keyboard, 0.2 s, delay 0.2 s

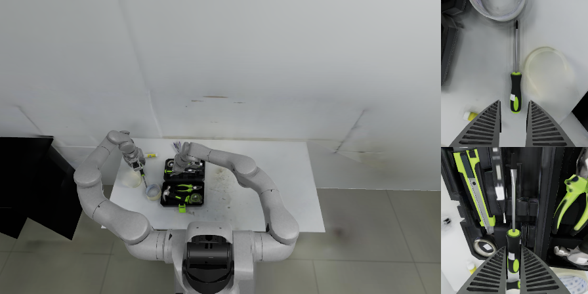R -269 1285 718, -41 90 16, -2 17 -99, 21. L -483 1280 755, -9 98 19, -90 0 -43, 45. Camera 1353, 0 82 57, 100 -1 0

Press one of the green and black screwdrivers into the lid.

R> f6 x21
